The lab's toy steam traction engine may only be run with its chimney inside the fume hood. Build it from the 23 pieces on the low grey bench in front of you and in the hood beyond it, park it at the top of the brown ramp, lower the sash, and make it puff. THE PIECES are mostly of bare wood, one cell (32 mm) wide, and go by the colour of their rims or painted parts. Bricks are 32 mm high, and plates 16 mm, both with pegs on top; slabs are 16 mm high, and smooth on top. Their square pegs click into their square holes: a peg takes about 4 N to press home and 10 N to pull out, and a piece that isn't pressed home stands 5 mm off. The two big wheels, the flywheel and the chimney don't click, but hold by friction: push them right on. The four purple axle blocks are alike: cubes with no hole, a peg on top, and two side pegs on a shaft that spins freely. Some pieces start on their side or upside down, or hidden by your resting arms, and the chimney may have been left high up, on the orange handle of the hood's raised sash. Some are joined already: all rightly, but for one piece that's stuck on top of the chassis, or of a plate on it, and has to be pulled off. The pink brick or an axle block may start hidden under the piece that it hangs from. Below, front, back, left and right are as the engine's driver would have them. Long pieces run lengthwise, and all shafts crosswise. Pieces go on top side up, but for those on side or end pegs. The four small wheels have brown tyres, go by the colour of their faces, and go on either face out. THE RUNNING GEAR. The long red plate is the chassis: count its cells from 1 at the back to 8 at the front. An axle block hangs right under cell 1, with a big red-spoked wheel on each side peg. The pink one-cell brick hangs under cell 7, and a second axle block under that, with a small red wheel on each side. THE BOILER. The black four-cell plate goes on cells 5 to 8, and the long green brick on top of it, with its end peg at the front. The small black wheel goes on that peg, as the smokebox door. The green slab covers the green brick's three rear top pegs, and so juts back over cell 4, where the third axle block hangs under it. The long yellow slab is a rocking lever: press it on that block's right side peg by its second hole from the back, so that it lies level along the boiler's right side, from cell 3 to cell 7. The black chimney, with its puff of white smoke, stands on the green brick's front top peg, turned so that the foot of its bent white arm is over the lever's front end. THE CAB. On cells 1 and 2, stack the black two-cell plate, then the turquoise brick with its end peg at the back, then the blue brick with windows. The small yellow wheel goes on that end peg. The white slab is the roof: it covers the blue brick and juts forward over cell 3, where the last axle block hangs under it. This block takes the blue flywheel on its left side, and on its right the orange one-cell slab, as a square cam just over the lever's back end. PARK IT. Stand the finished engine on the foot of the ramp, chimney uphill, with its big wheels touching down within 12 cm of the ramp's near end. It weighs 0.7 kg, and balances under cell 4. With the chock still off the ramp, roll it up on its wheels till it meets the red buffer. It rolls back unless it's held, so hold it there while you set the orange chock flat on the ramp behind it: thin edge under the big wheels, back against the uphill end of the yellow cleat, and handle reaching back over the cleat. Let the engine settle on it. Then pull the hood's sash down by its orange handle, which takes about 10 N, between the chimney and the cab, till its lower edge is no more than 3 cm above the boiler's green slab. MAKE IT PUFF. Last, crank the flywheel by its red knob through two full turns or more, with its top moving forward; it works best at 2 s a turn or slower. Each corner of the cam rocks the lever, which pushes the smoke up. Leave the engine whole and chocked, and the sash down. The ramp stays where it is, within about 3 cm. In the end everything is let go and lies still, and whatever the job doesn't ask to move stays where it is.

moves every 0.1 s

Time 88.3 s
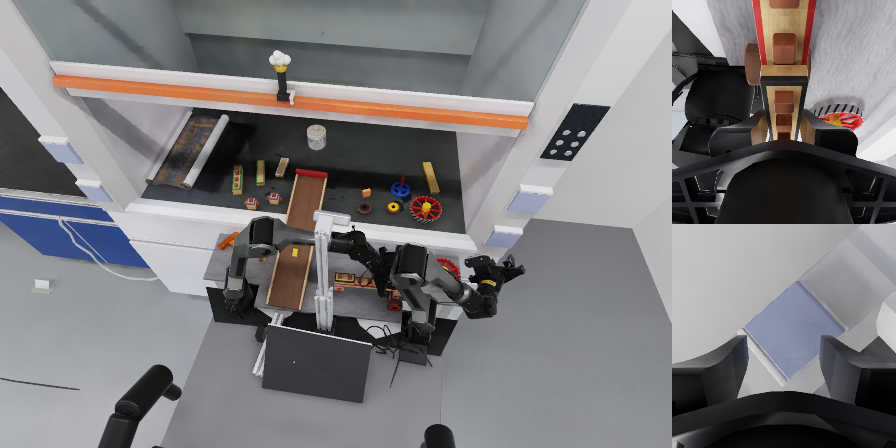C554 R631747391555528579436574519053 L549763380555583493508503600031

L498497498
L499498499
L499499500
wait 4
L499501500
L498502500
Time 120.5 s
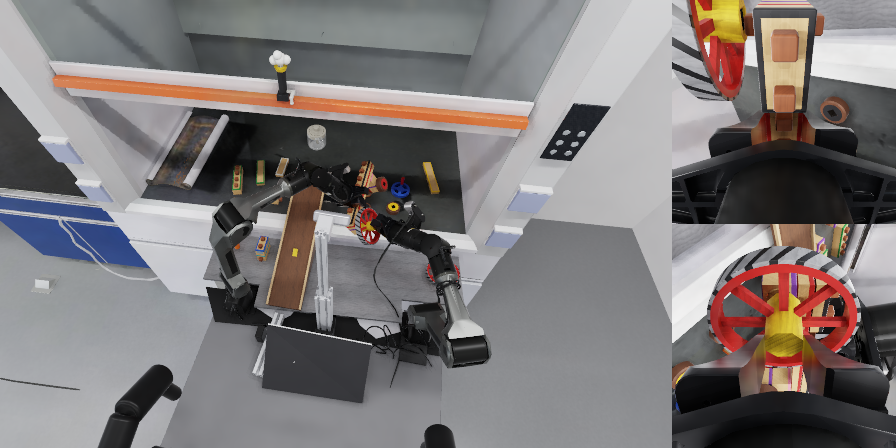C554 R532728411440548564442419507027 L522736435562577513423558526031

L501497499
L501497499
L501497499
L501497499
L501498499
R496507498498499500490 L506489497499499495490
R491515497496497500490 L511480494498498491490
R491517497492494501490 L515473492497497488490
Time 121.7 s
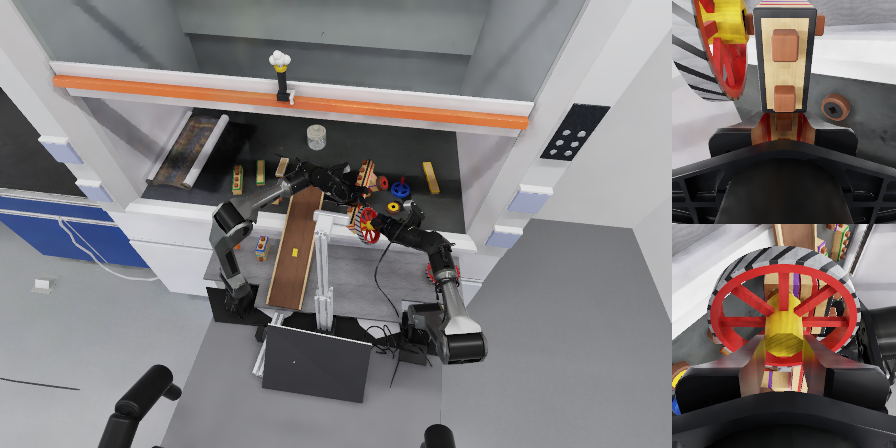C554 R532729412439548563441419505027 L522735436562577514423557527031

R489520489494501501490 L517469488494497486490
R490521488495503500490 L518469487494496486490
R491521488495503499490 L518469487494496486490
R492519490492499498490 L518469487493495486490
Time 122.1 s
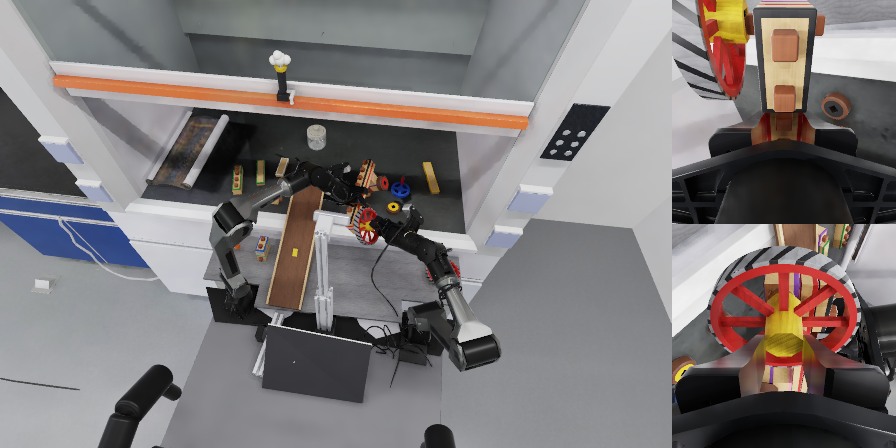C554 R531730411443546568442419506027 L522735436563577513424558529031

R493517492489496497490 L518469487493495486490
R493515493488491499490 L516470490494495487490
R494515495488489501490 L513474494495495489490
R492517493490490503490 L512476494495495489490
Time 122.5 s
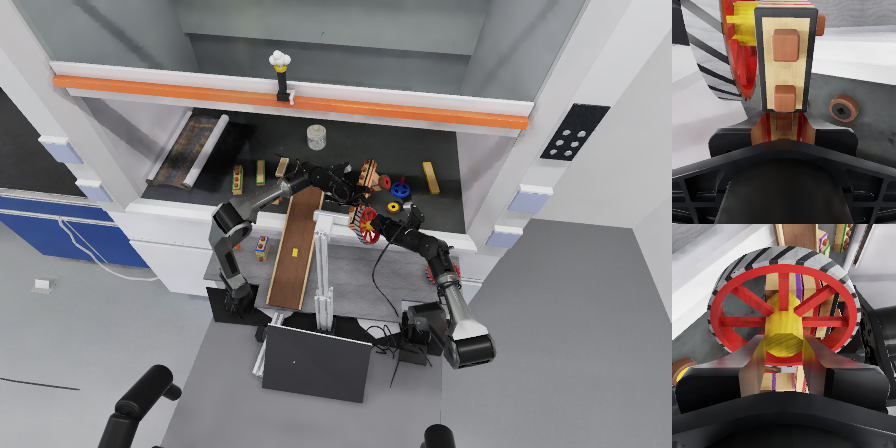C554 R532729411442548566442419507027 L524733435565575513425560527031

R491519491493492504490 L512478493495496490490
R492516493494495502490 L508486495496497494490
R492512494494498501490 L505491497497498496490
R493511494493498500490 L504493497497498497490
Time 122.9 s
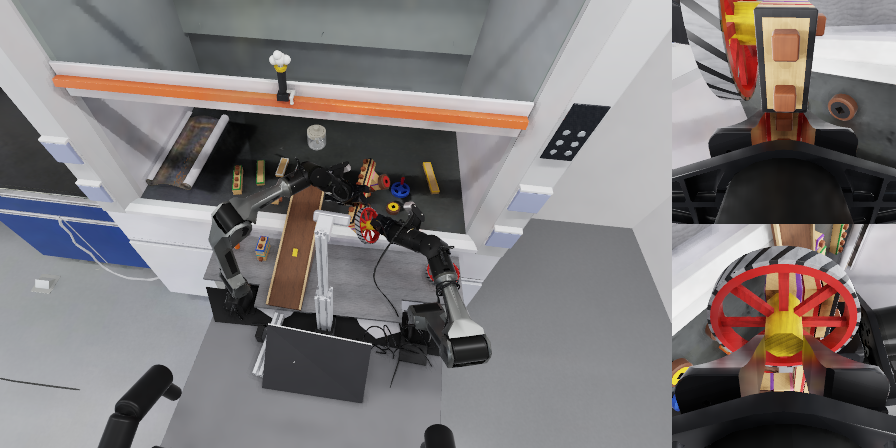C554 R532729412441546566442418505027 L523733435565575514425560526031

R495508494494499500490 L503497498498498498490
R496506495496498500490 L501499498498499499490
R497505496497498500490 L500501499498499500490
R498503496497498500490 L498504500498499501490
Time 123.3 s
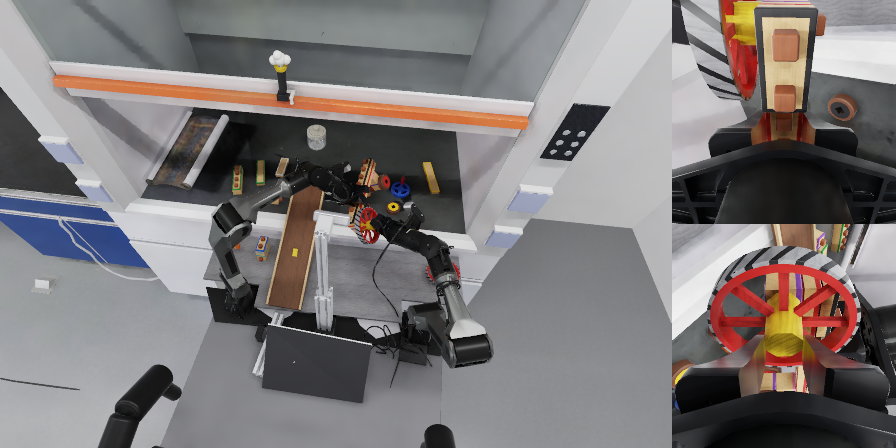C554 R532729412441547566443418507027 L523733435565575514425560527031

R499502497 L497506501499499502490
R498501496498498500490 L497506501
R499500497 L495508502499499503490
R499499498499499500490 L494511503499500505490
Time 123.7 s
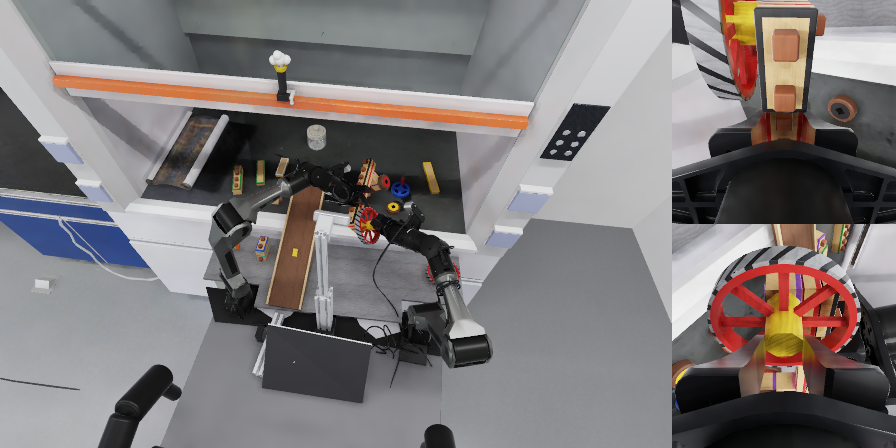C554 R532729412441547566443418507027 L523733435565575513425560526031

R499500498 L494510503500500504490
R498500498 L494510503500500504490
R498500498 L494510503500500504490
R499500498 L494510503500500504490
L494510503500500504490
L494510503500500504490
R498500498 L494509503500500504490
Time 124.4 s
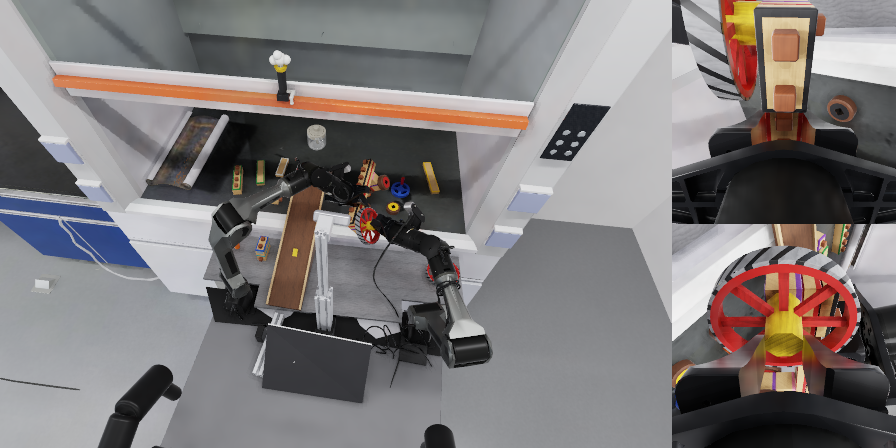C554 R532729412441547565443418507027 L523734435564575513424560525031

R499499499 L495508503500500504490
L495507503500500503490
L496506504
L496505504
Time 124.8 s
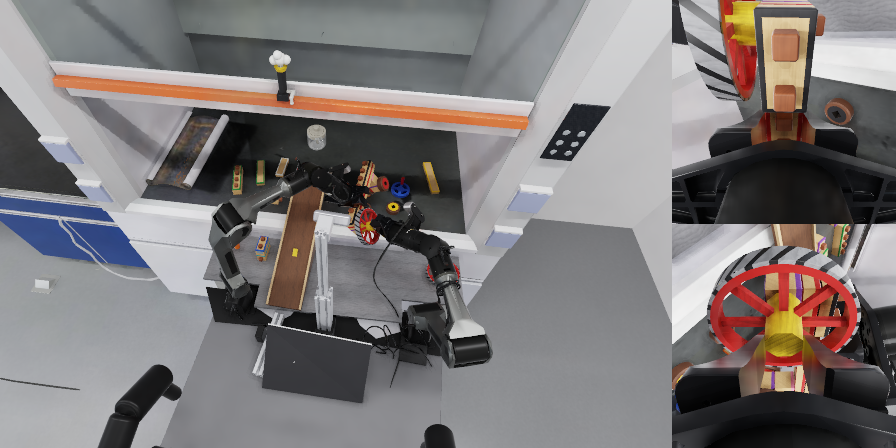C554 R532729411440548564443418507027 L523734434563576513423560524031

L497505503
L498505503
L498504502
L498504502
L498504502
L498503502
L498503502
L499502502
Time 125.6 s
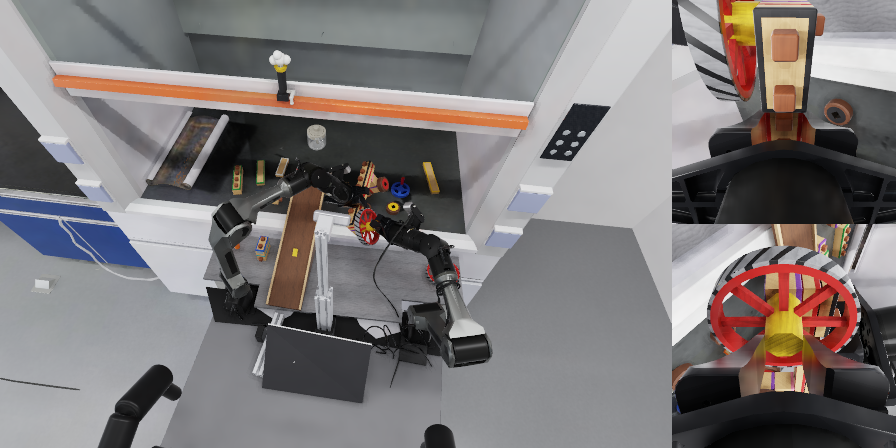C554 R531730411440548564442419508027 L523735434563576513423559525031

L499502502
L499502502
L499502502
L499502502
L499502502
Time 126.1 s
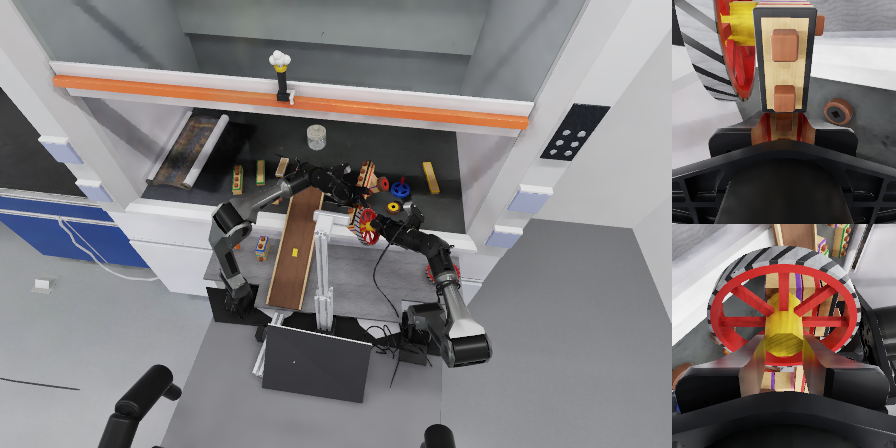C554 R532729411440548564442419508027 L523735434563577513423559525031

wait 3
R497505497498499500490 L506490497499499496490
R494510495495497499490 L512479493497498491490
R493515493493496499490 L516470490496498487490
R492519491491496499490 L520463487495497484490
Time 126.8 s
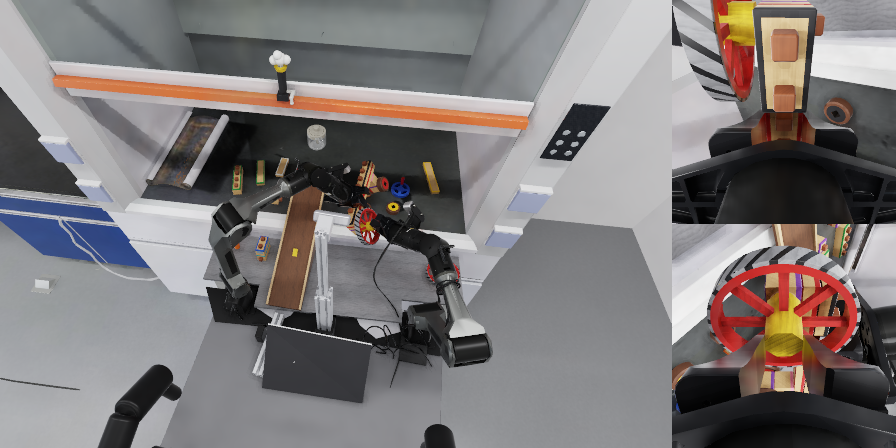C554 R531729411440549564442419508027 L523734434564576512424560526031

R492519490491496499490 L520463487496497484490
R493519491492496499490 L518465490496496486490
R493519491492496499490 L517466491496496486490
R494515493494496499490 L514472493497496489490
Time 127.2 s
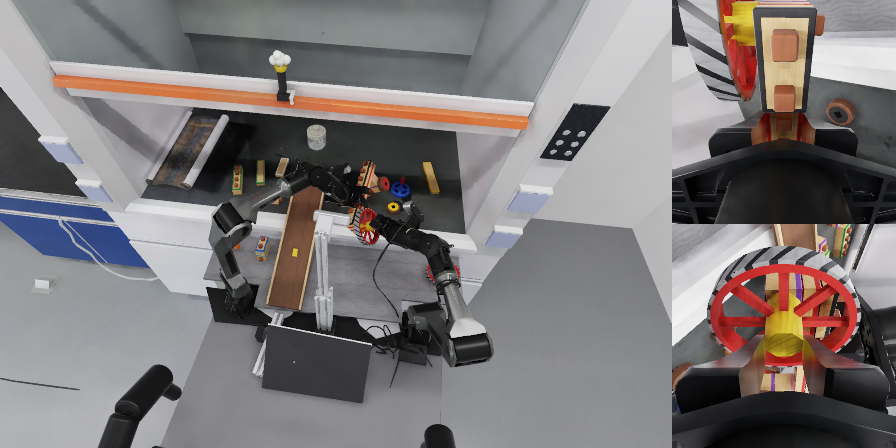C554 R531729411441549564442419508027 L523734434564576512424560526031

R496512494495497499490 L511478495498497491490
R496510495496498499490 L509481496498497493490
R497509496497498499490 L508484497499497494490
R498508497497499500490 L507487497499498495490
R498508497497498500490 L507487496499498495490
R498507497498499500490 L506489496499498496490
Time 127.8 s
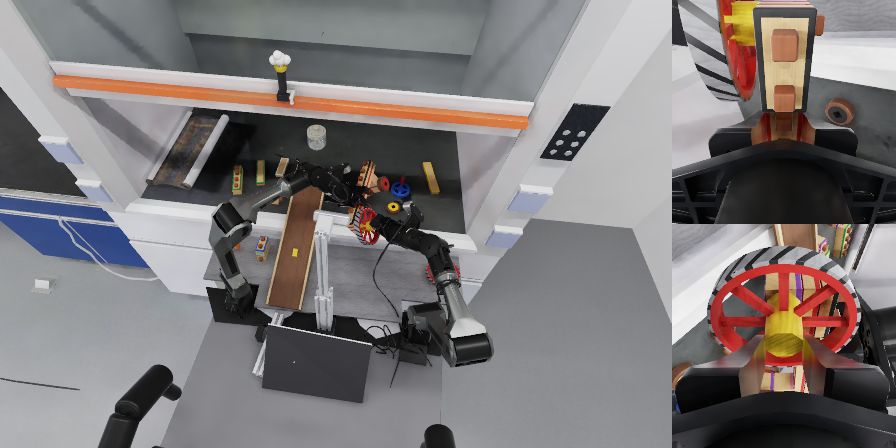C554 R531729411441549564442419508027 L523734434564576512424560525031

R498505497 L505491497499499497490
R498504498 L503493498500499498490
R498503499499500500490 L502496498
R498503498 L502496498500499499490
R499503499 L502495498
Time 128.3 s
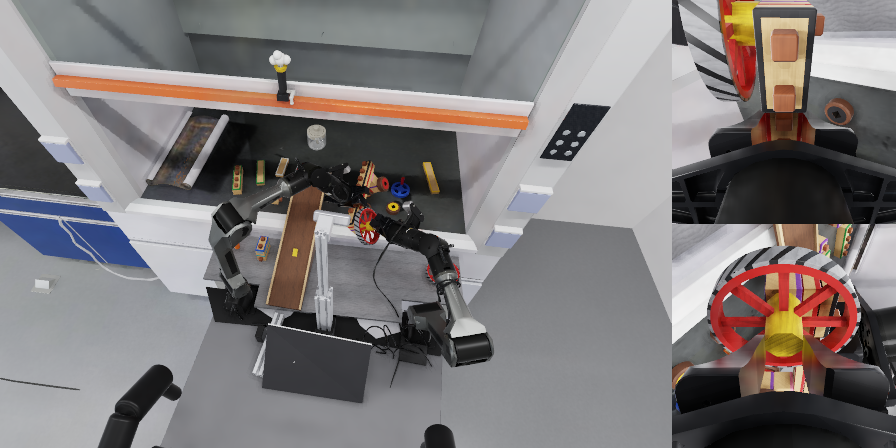C554 R531729411441549564441419508027 L523735435564576512424560525031

R499503499 L502495498
R499503499 L503495498
R498503498 L503495498
R499503499 L503495498
